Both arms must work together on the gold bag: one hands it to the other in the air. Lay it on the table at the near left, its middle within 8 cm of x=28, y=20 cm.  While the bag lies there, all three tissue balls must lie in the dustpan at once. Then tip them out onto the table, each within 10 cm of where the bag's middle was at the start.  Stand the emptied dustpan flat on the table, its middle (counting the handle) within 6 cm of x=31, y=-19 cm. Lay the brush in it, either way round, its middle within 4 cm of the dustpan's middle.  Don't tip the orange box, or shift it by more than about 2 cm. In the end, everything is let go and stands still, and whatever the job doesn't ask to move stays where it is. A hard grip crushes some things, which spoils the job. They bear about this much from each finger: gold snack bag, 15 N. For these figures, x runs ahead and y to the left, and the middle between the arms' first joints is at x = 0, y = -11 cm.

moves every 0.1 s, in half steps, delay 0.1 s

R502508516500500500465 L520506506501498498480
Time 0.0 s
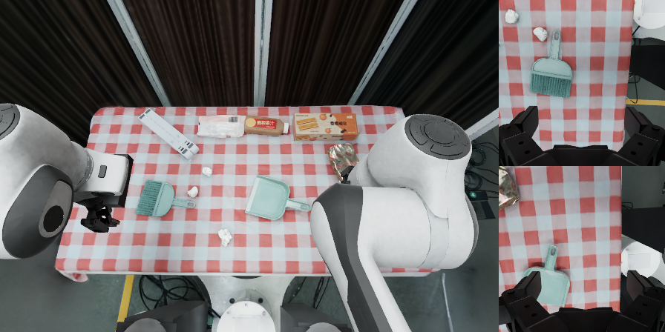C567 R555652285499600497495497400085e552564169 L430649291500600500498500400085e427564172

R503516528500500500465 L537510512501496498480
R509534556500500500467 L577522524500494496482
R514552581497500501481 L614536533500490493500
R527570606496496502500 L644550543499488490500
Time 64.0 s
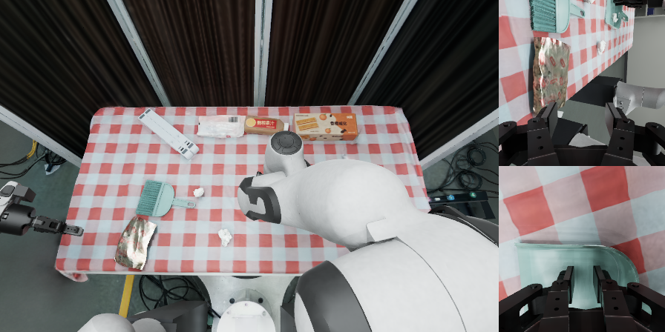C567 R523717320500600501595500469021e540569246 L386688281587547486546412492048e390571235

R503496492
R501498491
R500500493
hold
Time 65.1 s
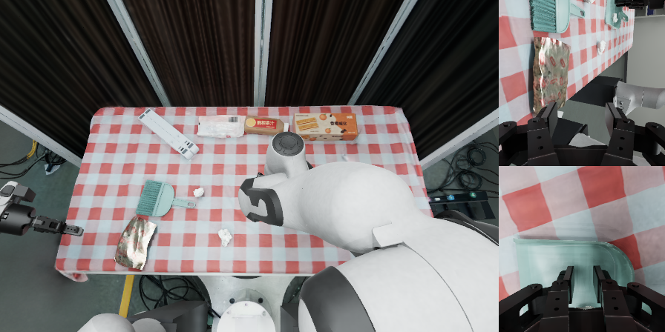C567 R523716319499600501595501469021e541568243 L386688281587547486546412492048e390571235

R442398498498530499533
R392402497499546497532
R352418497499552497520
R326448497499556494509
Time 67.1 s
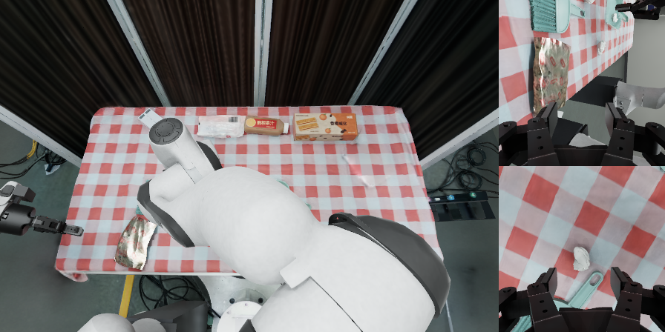C567 R460701317499600499543500410054e523572242 L386688281587547486546412492048e390571235

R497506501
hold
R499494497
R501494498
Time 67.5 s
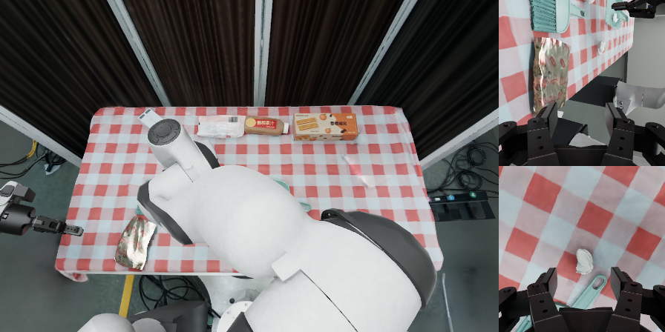C567 R460703318501600500543499410054e522574243 L386688281587547486546412492048e390571235

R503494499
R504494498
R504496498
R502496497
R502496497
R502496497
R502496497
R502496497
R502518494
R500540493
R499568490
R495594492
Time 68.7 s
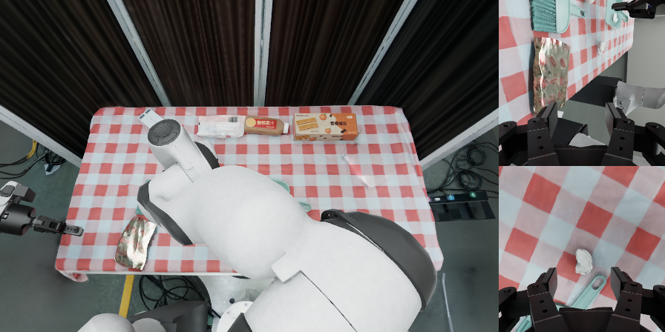C567 R460703318501600499543499410054e521574243 L386688281587547486546412492048e390571235

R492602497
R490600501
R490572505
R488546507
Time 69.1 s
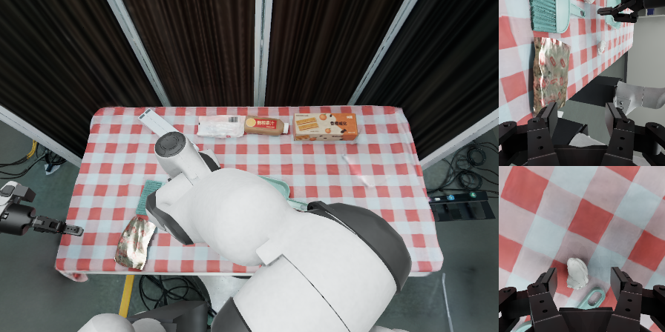C567 R461714316501600499544498410054e519577246 L386688281587547486546412492048e390571235

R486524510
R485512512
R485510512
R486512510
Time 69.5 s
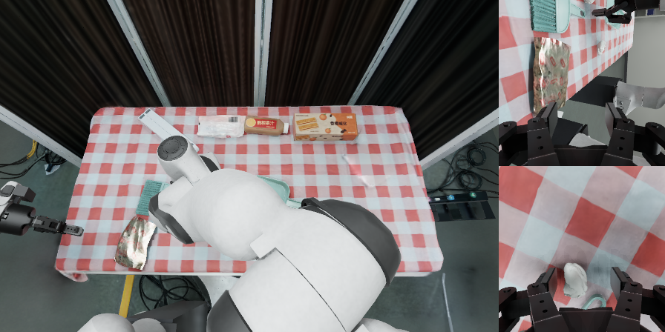C567 R461717316501600499544498410054e517579248 L386688281587547486546412492048e390571235

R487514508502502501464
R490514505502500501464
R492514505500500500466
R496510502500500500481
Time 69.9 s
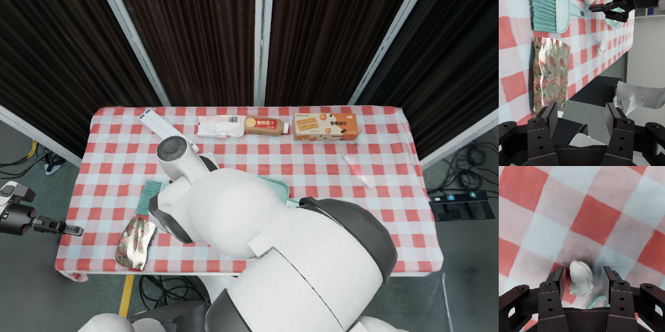C567 R460718317501600500543500410030e517580248 L386688281587547486546412492048e390571235

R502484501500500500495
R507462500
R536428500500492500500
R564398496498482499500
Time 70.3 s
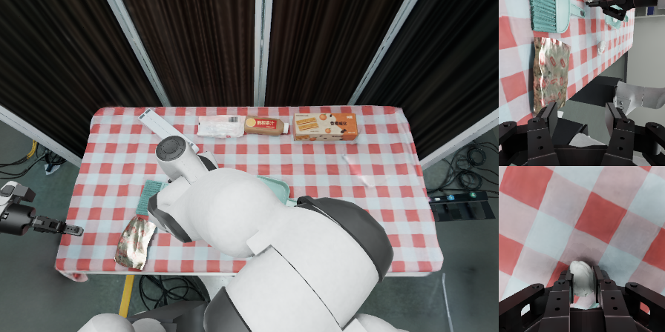C567 R459718318500600501544501410018e517580248 L386688281587547486546412492048e390571235

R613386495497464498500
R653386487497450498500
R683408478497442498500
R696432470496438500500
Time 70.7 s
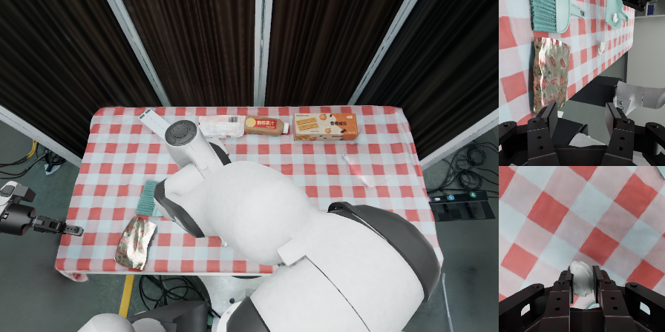C567 R470706322501600502558501419018e525573244 L386688281587547486546412492048e390571235

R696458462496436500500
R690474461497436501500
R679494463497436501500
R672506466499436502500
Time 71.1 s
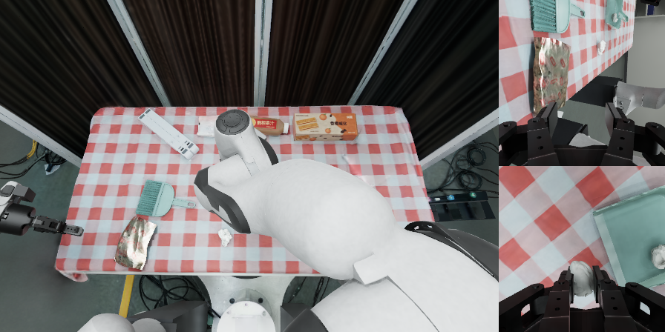C567 R498701323502600500581499441018e537566239 L386688281587547486546412492048e390571235

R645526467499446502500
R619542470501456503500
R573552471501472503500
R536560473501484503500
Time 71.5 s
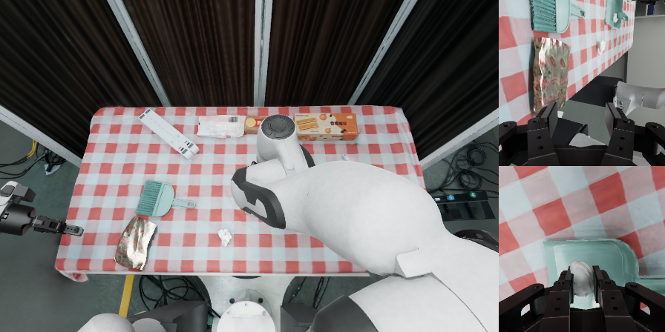C567 R520706322501600501593499464018e543565239 L386688281587547486546412492048e390571235

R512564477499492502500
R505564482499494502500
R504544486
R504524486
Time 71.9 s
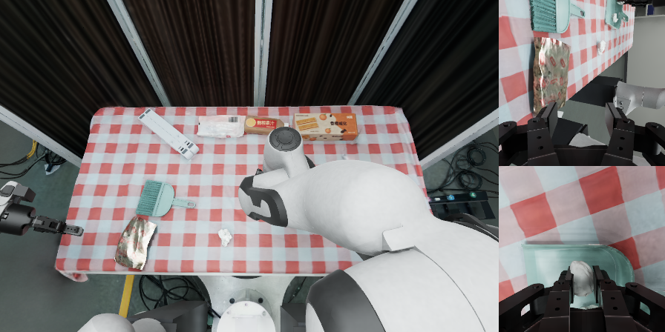C567 R522715320501600501594499467018e542568244 L386688281587547486546412492048e390571235

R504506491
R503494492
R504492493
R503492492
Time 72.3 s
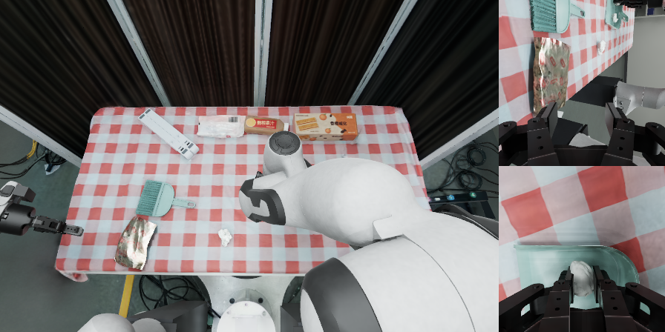C567 R522718320501600501594499467018e542569246 L386688281587547486546412492048e390571235

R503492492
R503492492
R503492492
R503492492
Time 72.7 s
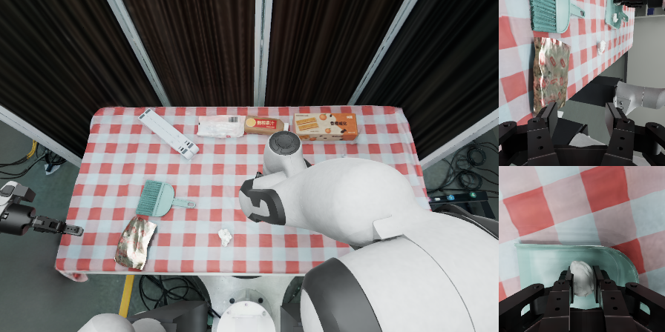C567 R522718320501600501595499469018e542569246 L386688281587547486546412492048e390571235

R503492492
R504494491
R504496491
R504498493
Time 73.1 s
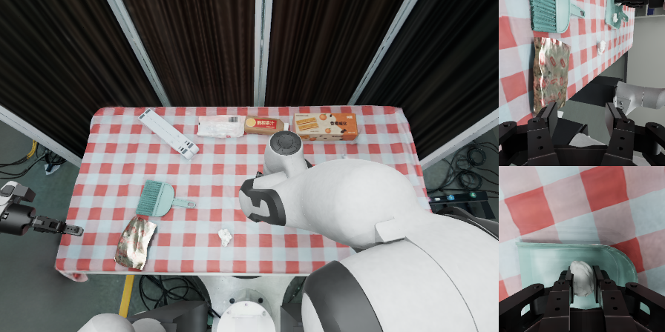C567 R523717320500600501595500469018e542569245 L386688281587547486546412492048e390571235

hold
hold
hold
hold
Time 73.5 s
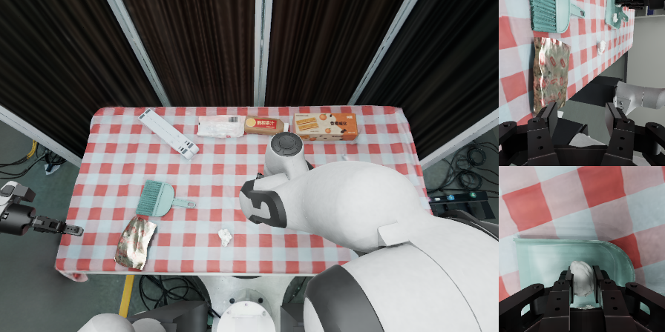C567 R523716319500600501595500469018e542568245 L386688281587547486546412492048e390571235

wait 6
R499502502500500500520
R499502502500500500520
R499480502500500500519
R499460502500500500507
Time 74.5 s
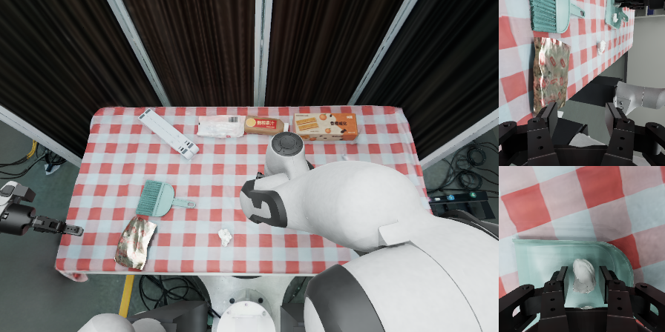C567 R523716319500600501595500469035e543568244 L386688281587547486546412492048e390571235

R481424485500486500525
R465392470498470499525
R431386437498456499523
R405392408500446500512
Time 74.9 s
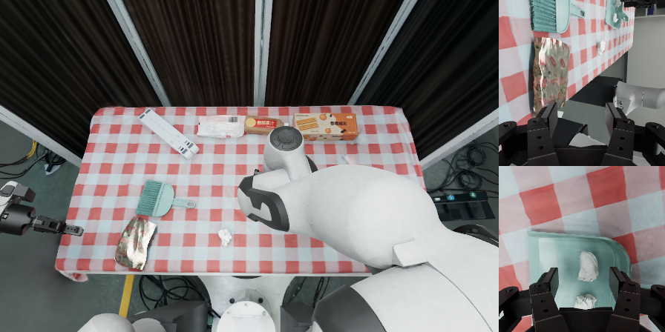C567 R520708318500600500597500477057e543565238 L386688281587547486546412492048e390571235

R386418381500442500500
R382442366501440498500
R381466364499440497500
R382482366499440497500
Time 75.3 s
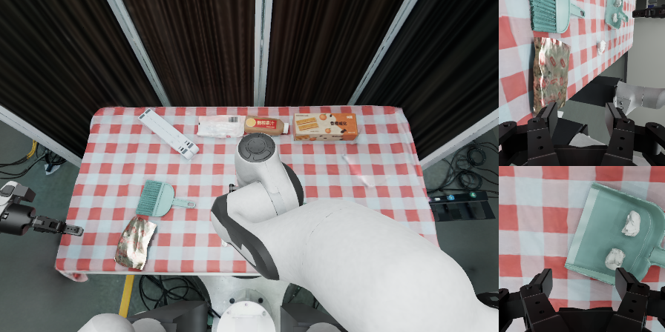C567 R503696304500600501600500507063e543559223 L386688281587547486546412492048e390571235

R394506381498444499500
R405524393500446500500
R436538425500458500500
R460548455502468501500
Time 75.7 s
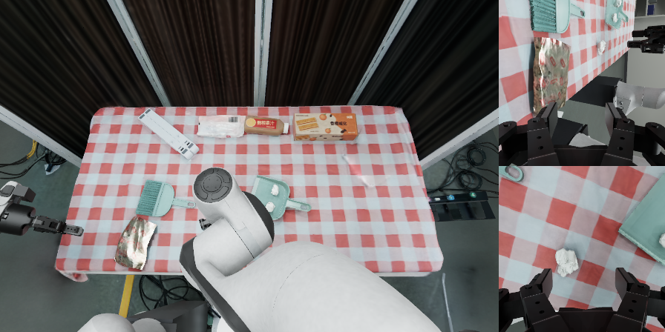C567 R486696286500600500593500536063e542558216 L386688281587547486546412492048e390571235

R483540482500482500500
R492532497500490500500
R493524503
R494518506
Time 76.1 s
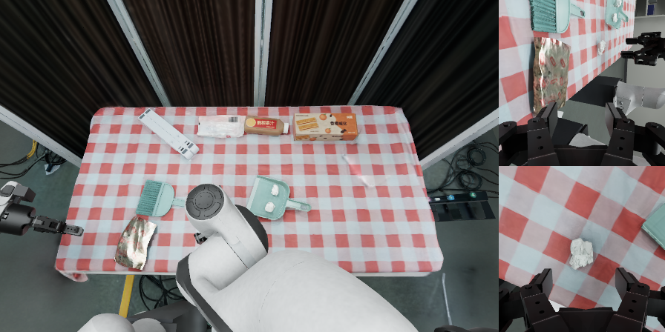C567 R483700281500600500589500545063e540559217 L386688281587547486546412492048e390571235

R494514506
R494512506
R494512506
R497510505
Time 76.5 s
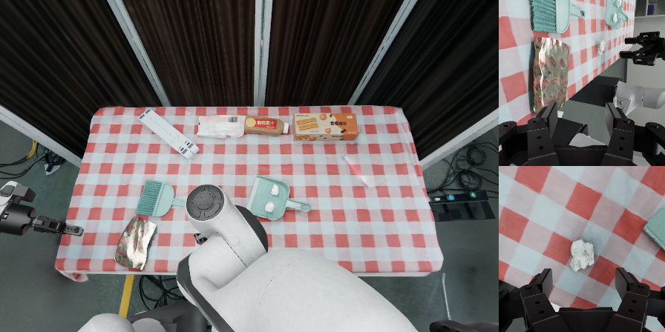C567 R483701282500600500589500546063e540559218 L386688281587547486546412492048e390571235

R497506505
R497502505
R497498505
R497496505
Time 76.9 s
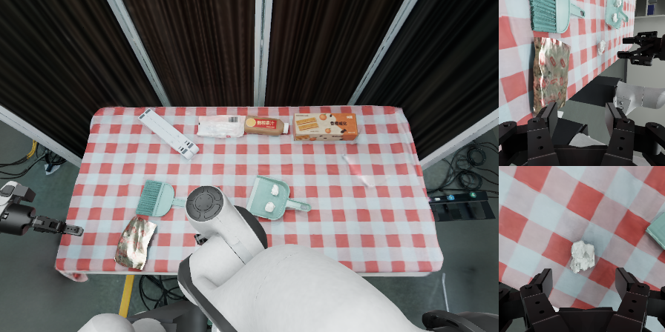C567 R482702282500600500588500547063e539559220 L386688281587547486546412492048e390571235

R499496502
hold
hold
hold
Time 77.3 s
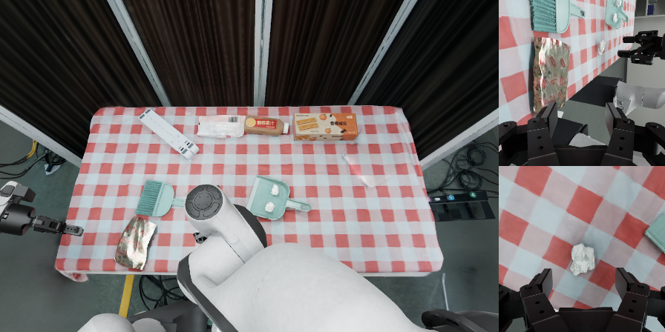C567 R482702282500600501589500546063e539559220 L386688281587547486546412492048e390571235

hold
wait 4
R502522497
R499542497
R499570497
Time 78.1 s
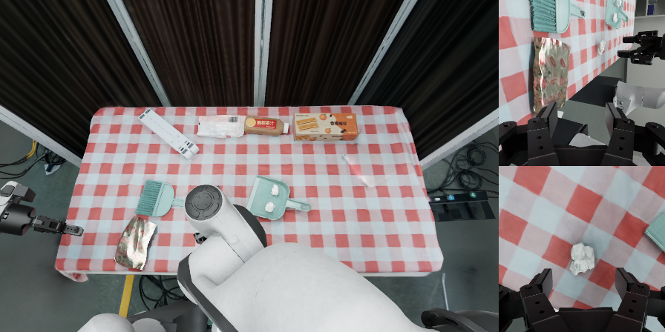C567 R482702282501600501589499546063e538560221 L386688281587547486546412492048e390571235

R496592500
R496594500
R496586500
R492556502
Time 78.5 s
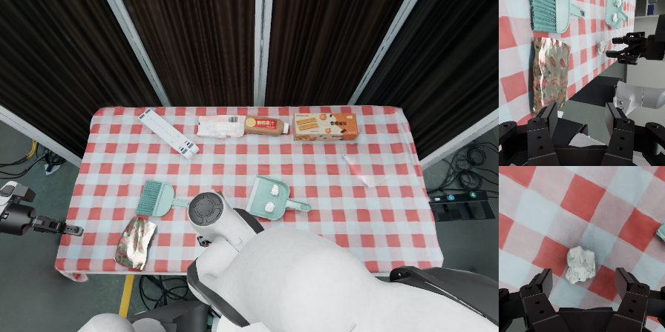C567 R483713281502600500589498546063e534563229 L386688281587547486546412492048e390571235

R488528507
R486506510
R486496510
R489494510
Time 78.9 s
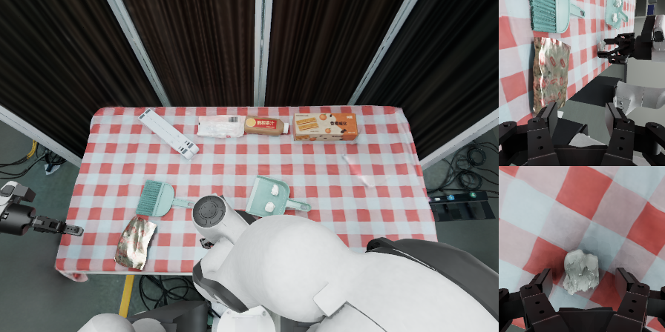C567 R484719281502600499589499546063e532566235 L386688281587547486546412492048e390571235

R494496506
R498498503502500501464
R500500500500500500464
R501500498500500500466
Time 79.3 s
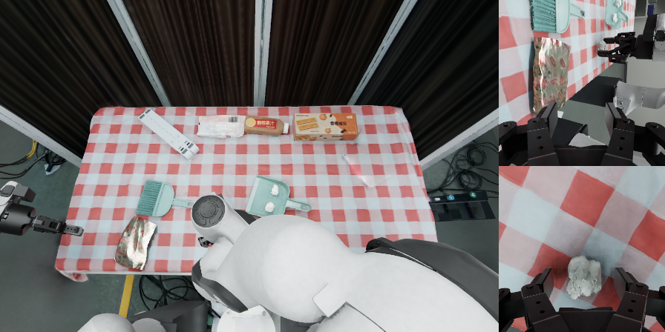C567 R482719282500600500589499546054e532566235 L386688281587547486546412492048e390571235

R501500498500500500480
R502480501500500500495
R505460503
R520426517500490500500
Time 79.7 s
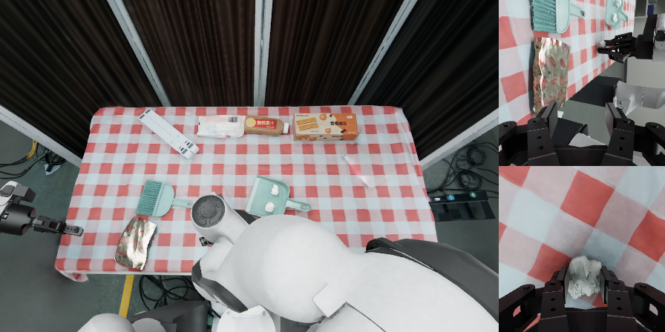C567 R482718282500600501589500546030e532565234 L386688281587547486546412492048e390571235

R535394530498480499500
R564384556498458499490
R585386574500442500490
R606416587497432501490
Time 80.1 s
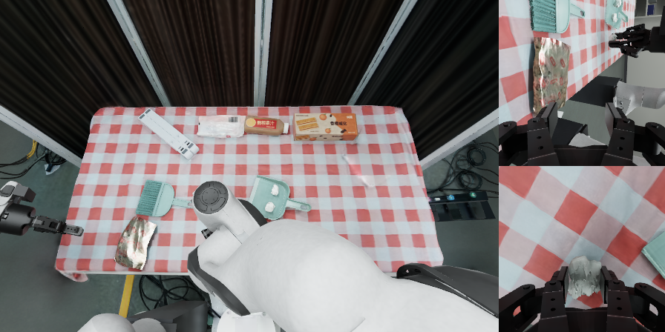C567 R486707289500600502582499557030e537562228 L386688281587547486546412492048e390571235

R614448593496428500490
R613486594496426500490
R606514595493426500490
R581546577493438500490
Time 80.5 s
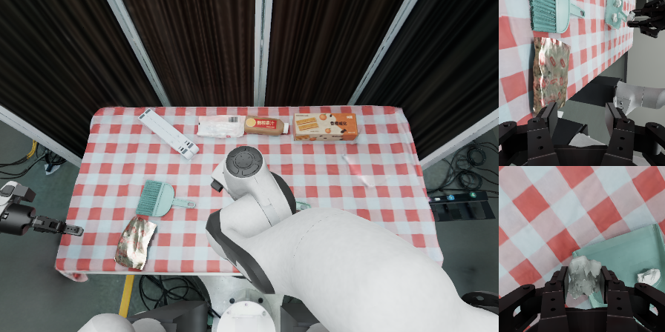C567 R503698305500600504555497583030e543560225 L386688281587547486546412492048e390571235

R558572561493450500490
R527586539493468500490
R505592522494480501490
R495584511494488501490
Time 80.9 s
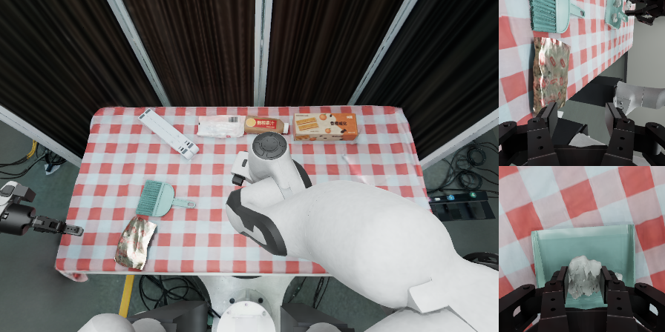C567 R513706313500600502535498594030e543563234 L386688281587547486546412492048e390571235

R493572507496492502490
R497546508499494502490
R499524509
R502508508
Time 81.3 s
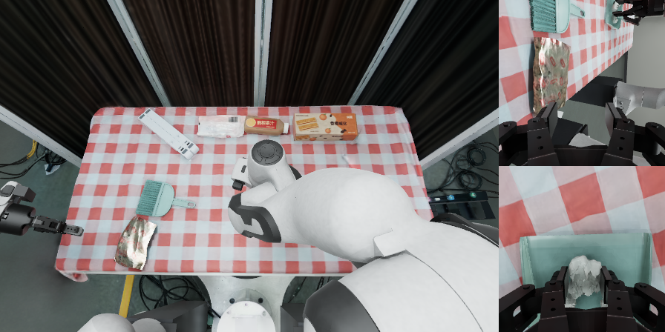C567 R512716313500600501533499595030e542567243 L386688281587547486546412492048e390571235

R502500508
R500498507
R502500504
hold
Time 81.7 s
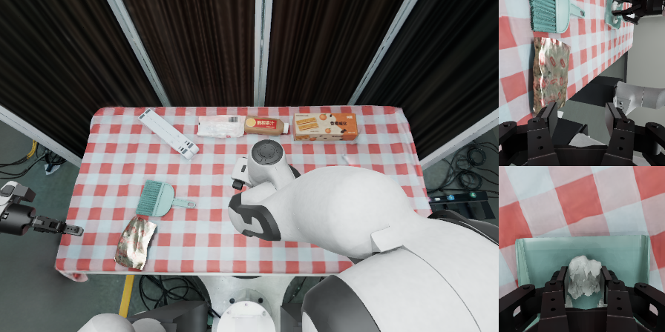C567 R512716314500600501532499595030e541568244 L386688281587547486546412492048e390571235

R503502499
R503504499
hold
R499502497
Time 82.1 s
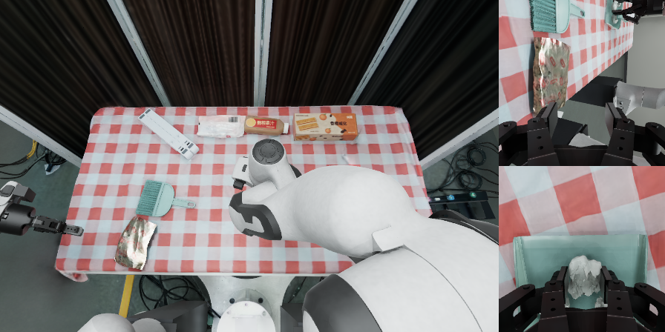C567 R513716315500600501531499595030e542568244 L386688281587547486546412492048e390571235

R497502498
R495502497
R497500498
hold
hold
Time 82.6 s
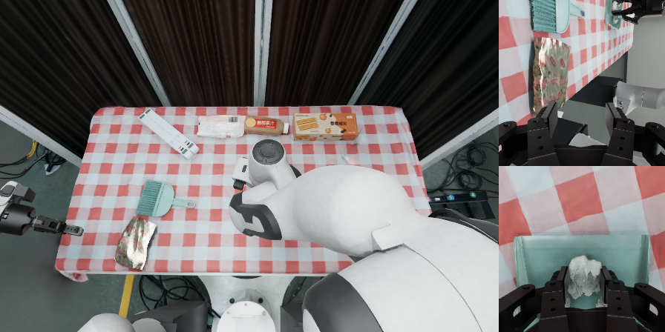C567 R513717314500600501531499595030e542568244 L386688281587547486546412492048e390571235

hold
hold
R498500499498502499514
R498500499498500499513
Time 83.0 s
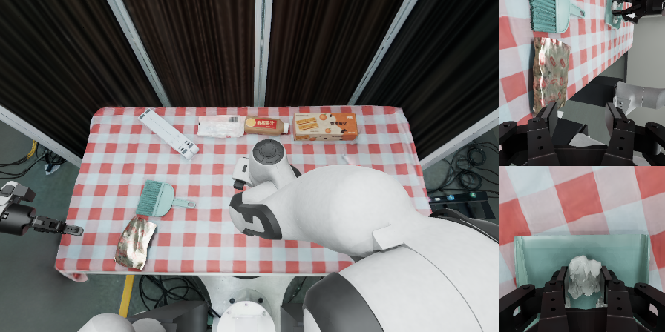C567 R513717314500600501531499595030e542568244 L386688281587547486546412492048e390571235

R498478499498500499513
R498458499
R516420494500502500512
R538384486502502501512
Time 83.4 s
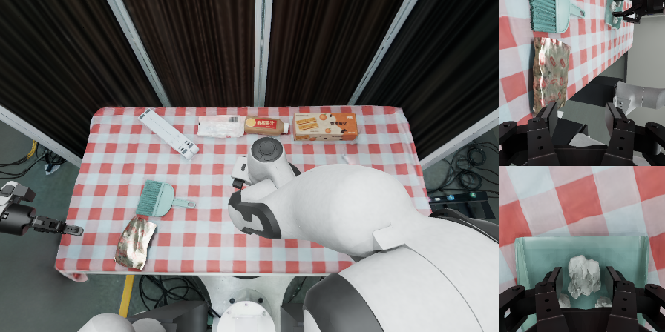C567 R512716315500600500531500595044e542567243 L386688281587547486546412492048e390571235

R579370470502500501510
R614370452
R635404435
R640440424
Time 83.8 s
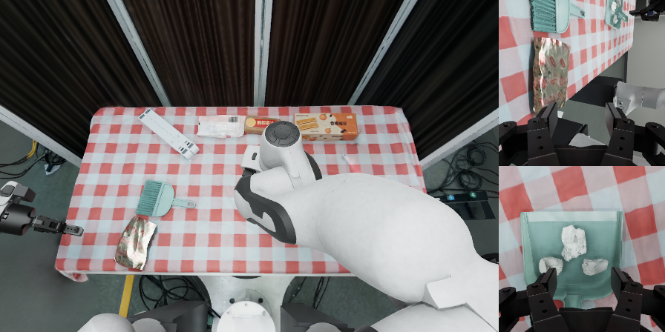C567 R520702316500600499531501595055e546562233 L386688281587547486546412492048e390571235

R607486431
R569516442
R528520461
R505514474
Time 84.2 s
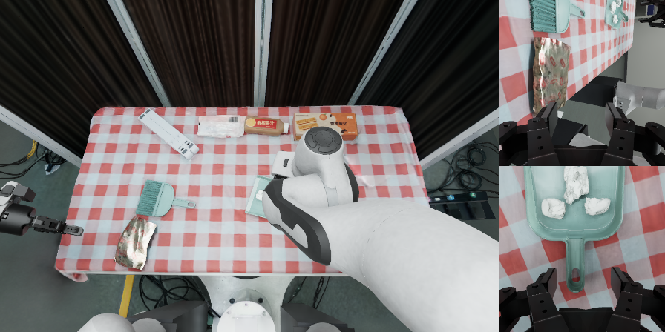C567 R539697308502600499531501595055e550558221 L386688281587547486546412492048e390571235

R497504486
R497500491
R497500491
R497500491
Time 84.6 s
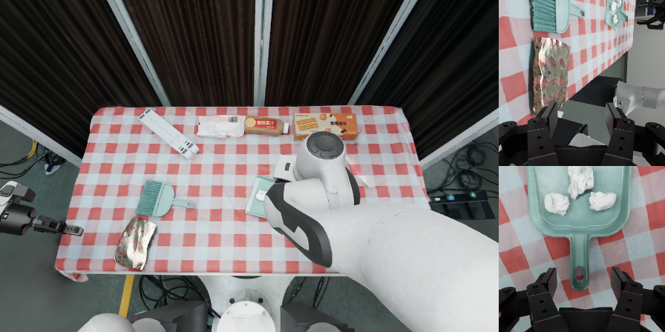C567 R540698307501600499531501595055e550558221 L386688281587547486546412492048e390571235

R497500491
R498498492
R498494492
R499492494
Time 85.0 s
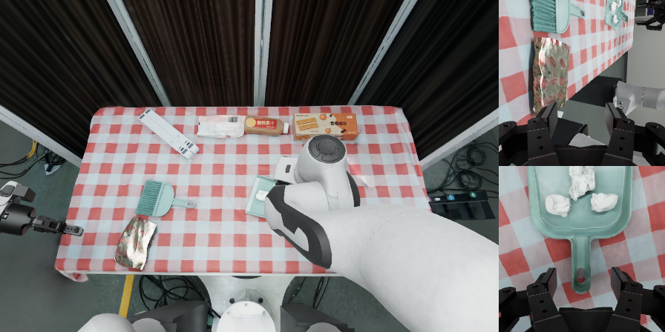C567 R539699306500600500531500595055e550558221 L386688281587547486546412492048e390571235

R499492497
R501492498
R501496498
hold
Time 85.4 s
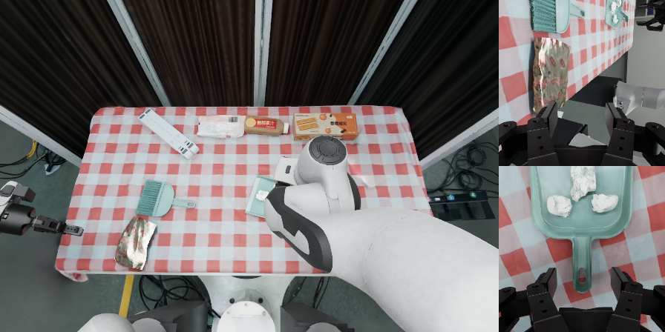C567 R539698306500600501531499595055e550558220 L386688281587547486546412492048e390571235

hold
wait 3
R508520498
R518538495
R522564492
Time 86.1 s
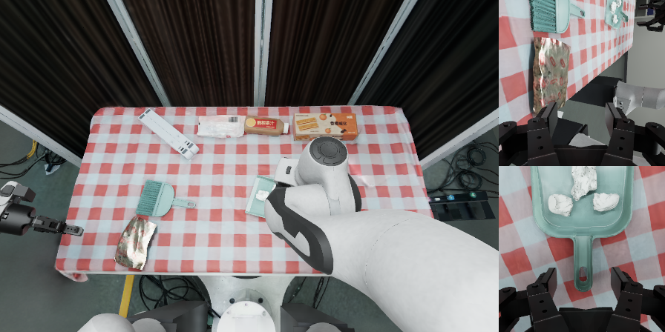C567 R540699305500600501531500595055e550558220 L386688281587547486546412492048e390571235

R525590495499502502500
R517596499
R511592505
R505568510
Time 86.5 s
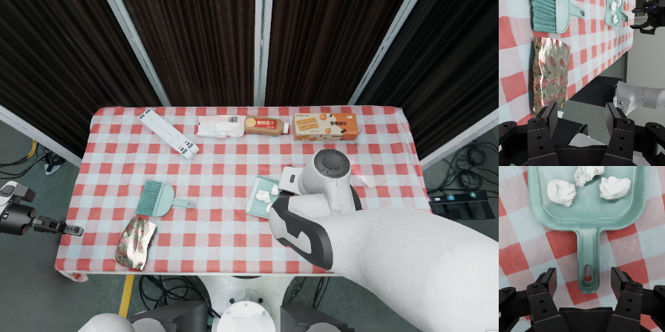C567 R542707303499600501531499595055e551559225 L386688281587547486546412492048e390571235

R503544514
R502526518
R503514521
R504510519
